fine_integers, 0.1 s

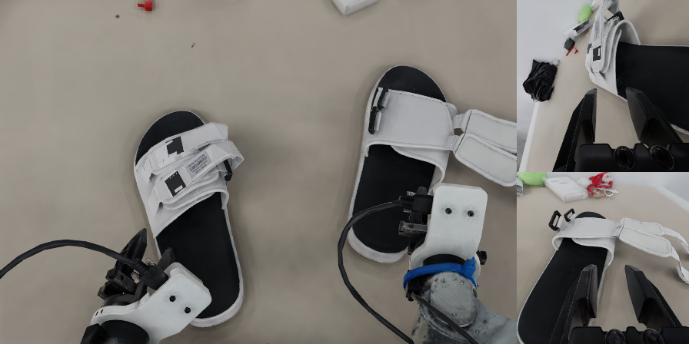R 336 -194 56, 89 -26 -38, -25 -97 7, 32. L 302 119 60, 91 -21 -35, -40 -60 -69, 30. Camera 83 28 661, 45 -4 -89, -8 -100 0
33574,-19371,5595,24441,-2470,16172,3169,30231,11881,5958,-20175,11758,-15447,3006

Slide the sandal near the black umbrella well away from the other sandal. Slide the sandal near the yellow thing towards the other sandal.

33498,-19255,5427,24449,-2429,16123,3188,30117,11823,5906,-20194,11780,-15447,3081
